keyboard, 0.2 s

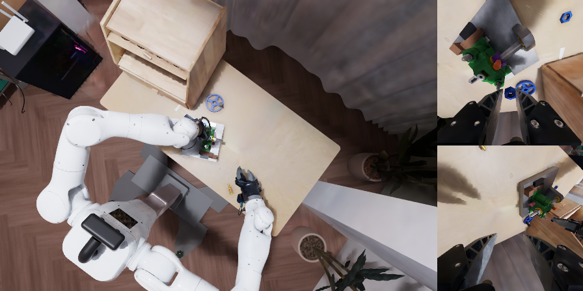R 120 1115 -59, -14 68 72, -79 -52 34, 52. L -76 1120 153, 25 94 23, -67 0 74, 21. Camera 1280, 0 100 5, 100 0 0

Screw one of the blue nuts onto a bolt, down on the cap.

R> x1 L> d8 f3 s5 x21
